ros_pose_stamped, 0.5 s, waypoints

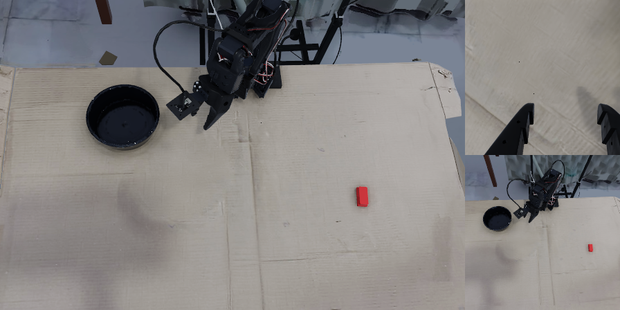R 118 -105 88, 38 -27 -89, -83 -52 -19, 35. Camera 515 -129 792, -41 10 -91, 6 99 8
pose: {position: {x: 0.1180, y: -0.1054, z: 0.0879}, orientation: {x: 0.840, y: -0.487, z: 0.237, w: 0.023}}
gripper: {position: 0.0352}

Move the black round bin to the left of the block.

pose: {position: {x: 0.0523, y: -0.1781, z: 0.0918}, orientation: {x: 0.678, y: -0.700, z: 0.212, w: 0.074}}
gripper: {position: 0.0344}
